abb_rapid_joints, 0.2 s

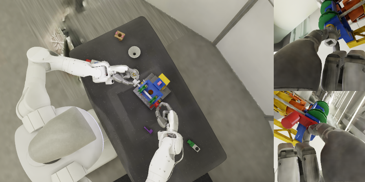R joints 95 -49 -15 81 -34 12 12, 524 -69 278, -24 90 -38, -96 -16 23, 0, tips -41 -94 187, -39 -97 187, -23 -77 97, -4 -81 91, 15 -88 82. L joints 41 -62 33 110 -46 -22 5, 481 111 279, 28 -95 -9, 95 29 -7, 21, tips -42 83 195, -42 113 195, -21 75 100, -1 76 94, 18 83 84. Camera 385 -87 1322, 8 14 -99, 87 -50 0
T_ROB_R: MoveAbsJ [95.0,-48.8,-15.1,81.1,-34.4,12.1,12.2], vmax, fine, tool0;
T_ROB_R: g_MoveTo 0.0;
T_ROB_R: Set_thumb [-41.5,-93.9,186.9];
T_ROB_R: Set_index [-39.3,-97.0,186.9];
T_ROB_R: Set_middle [-23.1,-77.4,96.7];
T_ROB_R: Set_ring [-3.6,-80.5,90.8];
T_ROB_R: Set_little [15.5,-87.7,82.0];
T_ROB_L: MoveAbsJ [40.8,-62.2,32.8,110.0,-46.4,-22.1,5.4], vmax, fine, tool0;
T_ROB_L: g_MoveTo 20.8;
T_ROB_L: Set_thumb [-42.1,82.8,195.4];
T_ROB_L: Set_index [-41.8,113.4,195.5];
T_ROB_L: Set_middle [-20.6,75.4,100.5];
T_ROB_L: Set_ring [-1.0,76.1,94.2];
T_ROB_L: Set_little [18.2,82.8,84.5];

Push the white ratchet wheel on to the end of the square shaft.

T_ROB_R: Set_thumb [-41.6,-93.7,187.1];
T_ROB_R: Set_index [-39.3,-96.9,186.8];
T_ROB_L: MoveAbsJ [41.0,-61.5,32.6,109.9,-46.8,-22.4,5.0], vmax, fine, tool0;
T_ROB_L: g_MoveTo 0.0;
T_ROB_L: Set_thumb [-42.2,82.7,195.4];
T_ROB_L: Set_index [-41.7,113.3,195.4];
